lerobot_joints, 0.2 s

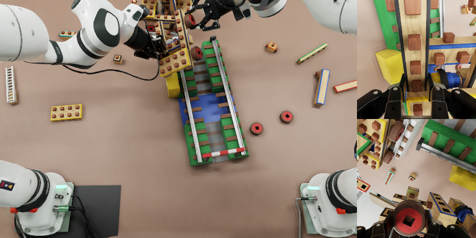R joints 16 28 17 -95 60 133 47, 578 -16 267, -5 80 -59, -85 -35 -40, 52. L joints -14 13 -23 -123 -53 148 7, 473 86 197, 0 -62 -78, -1 -78 62, 32. Camera -93 19 1035, 35 1 -94, 0 -100 -1
{"right_j1.pos": 16.2, "right_j2.pos": 28.0, "right_j3.pos": 17.0, "right_j4.pos": -95.5, "right_j5.pos": 59.8, "right_j6.pos": 133.3, "right_j7.pos": 47.0, "right_grip.pos": 59, "left_j1.pos": -14.5, "left_j2.pos": 13.4, "left_j3.pos": -23.5, "left_j4.pos": -123.2, "left_j5.pos": -52.8, "left_j6.pos": 148.3, "left_j7.pos": 7.2, "left_grip.pos": 36}

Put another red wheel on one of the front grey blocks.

{"right_j1.pos": 16.2, "right_j2.pos": 28.0, "right_j3.pos": 16.9, "right_j4.pos": -95.3, "right_j5.pos": 59.7, "right_j6.pos": 133.3, "right_j7.pos": 47.2, "right_grip.pos": 79, "left_j1.pos": -14.5, "left_j2.pos": 13.5, "left_j3.pos": -23.4, "left_j4.pos": -123.3, "left_j5.pos": -52.6, "left_j6.pos": 148.2, "left_j7.pos": 6.9, "left_grip.pos": 0}
